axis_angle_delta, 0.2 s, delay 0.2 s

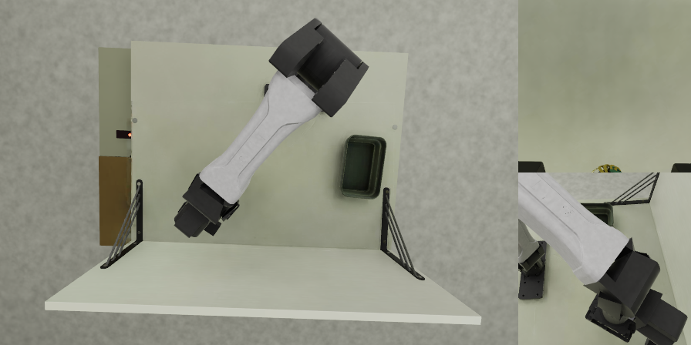R 192 -160 86, 1 -1 -100, -54 -84 0, 30. Camera 154 -112 717, 8 1 -100, -4 100 1

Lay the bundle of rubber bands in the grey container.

position: 0.0 6.2 0.9; rotation: 0.20 0.38 0.90 3.7; gripper: 2.4
